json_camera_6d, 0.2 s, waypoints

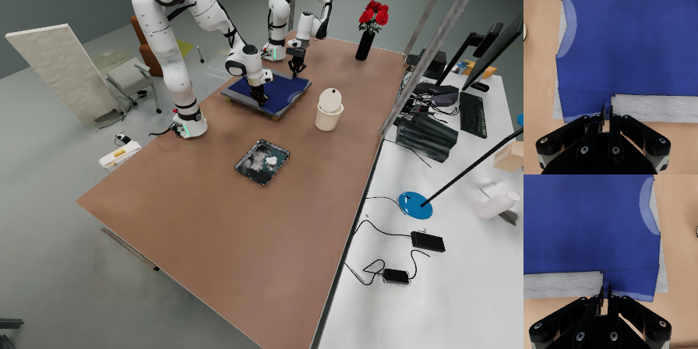R -4 -425 1265, 16 42 89, 81 47 -36, 12. L 231 -690 1455, -12 74 66, -84 -43 33, 12. Camera 862, -2 -59 -81
{"right": {"position": [-0.004, -0.425, 1.265], "rotation": [0.567, -0.780, 0.264, 0.809, 0.466, -0.359], "gripper": 0.012}, "left": {"position": [0.231, -0.690, 1.455], "rotation": [-0.531, 0.516, -0.672, -0.839, -0.430, 0.333], "gripper": 0.012}}

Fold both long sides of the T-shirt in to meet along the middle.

{"right": {"position": [-0.004, -0.426, 1.264], "rotation": [0.566, -0.783, 0.259, 0.809, 0.466, -0.359], "gripper": 0.000}, "left": {"position": [0.231, -0.692, 1.457], "rotation": [-0.527, 0.521, -0.672, -0.841, -0.432, 0.325], "gripper": 0.000}}
